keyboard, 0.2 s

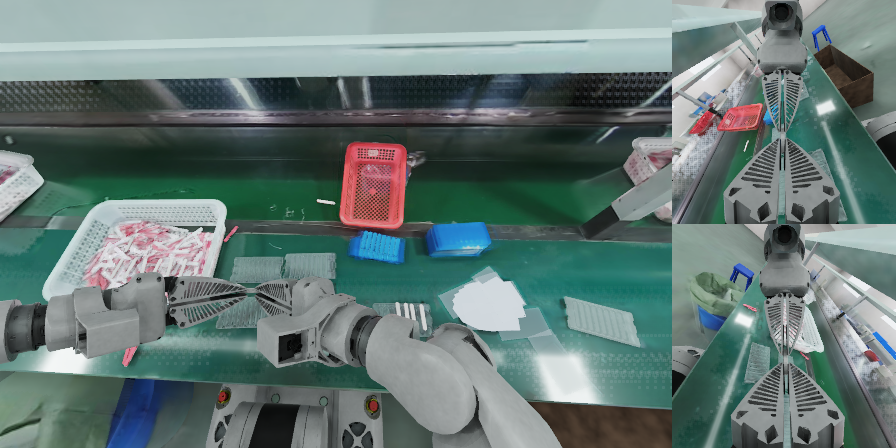R -154 473 149, -73 55 41, 4 -56 83, 6. L -200 472 150, 77 55 33, -4 56 -83, 6. Camera 611, -4 85 53, 100 4 0

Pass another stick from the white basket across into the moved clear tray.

R> r1 x6 L> x6
